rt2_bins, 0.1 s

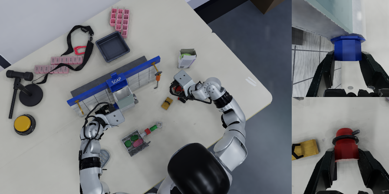R 288 -220 24, 45 7 -89, 10 -99 -3, 32. L 373 55 80, 31 -67 -68, -86 12 -50, 37. Camera 80 115 1139, 23 -17 -96, -59 -81 0

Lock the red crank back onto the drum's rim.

0 128 128 130 127 126 130 255 128 128 128 128 128 128 255
